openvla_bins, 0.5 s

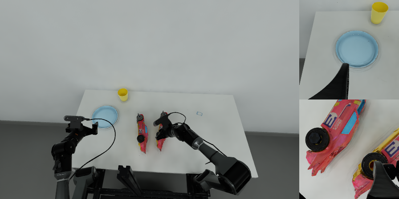R 71 182 917, -32 16 93, 81 -47 36, 20. L -323 127 827, 4 -29 96, 100 4 -3, 90. Camera 1023, -1 -57 -82

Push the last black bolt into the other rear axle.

128 128 128 128 128 128 21 128 128 128 128 128 128 230
